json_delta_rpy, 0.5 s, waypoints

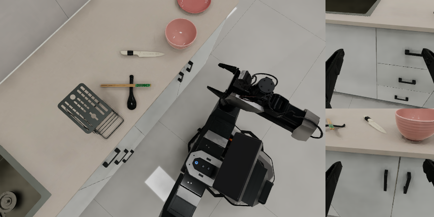R 125 -339 72, 100 -1 -2, -1 -100 0, 105. L 126 341 78, 100 0 -1, 0 -100 0, 106. Camera 174 37 802, 11 -20 -97, -88 -47 0

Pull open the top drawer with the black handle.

{"right": {"position": {"x": 13.5, "y": -23.8, "z": 1.9}, "rotation": {"roll": 9.7, "pitch": 9.6, "yaw": -9.2}, "grip": 0.30}, "left": {"position": {"x": 17.5, "y": -12.2, "z": -15.5}, "rotation": {"roll": -11.5, "pitch": 12.2, "yaw": -4.3}, "grip": 0.57}}
